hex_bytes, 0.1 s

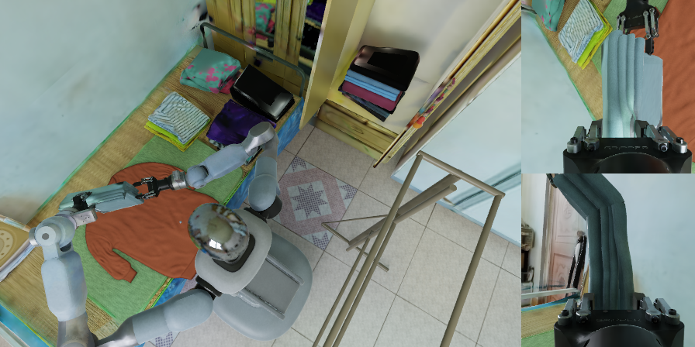R -570 1272 442, -97 0 -25, -25 -11 96, 48. L -646 1121 365, -16 78 61, 20 63 -75, 44. Camera 1613, 0 92 39, 100 0 0

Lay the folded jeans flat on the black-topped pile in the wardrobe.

8388247E67FD807770EEC81883D7BF8B280C7FEF78
